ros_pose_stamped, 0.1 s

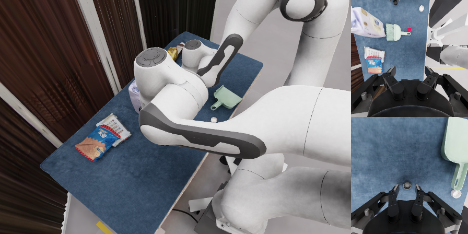R 442 -114 40, 0 1 -100, -100 0 0, 48. L 329 255 299, 1 -1 -100, -100 -3 -1, 85. Camera 75 522 936, 32 -45 -83, -81 -58 0
right_pose: {position: {x: 0.4424, y: -0.1141, z: 0.0403}, orientation: {x: -0.706, y: 0.708, z: 0.003, w: 0.003}}
right_gripper: {position: 0.0478}
left_pose: {position: {x: 0.3291, y: 0.2547, z: 0.2993}, orientation: {x: 0.719, y: -0.695, z: 0.008, w: 0.002}}
left_gripper: {position: 0.0849}

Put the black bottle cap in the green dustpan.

right_pose: {position: {x: 0.4433, y: -0.1135, z: 0.0336}, orientation: {x: -0.707, y: 0.708, z: 0.001, w: 0.004}}
right_gripper: {position: 0.0480}
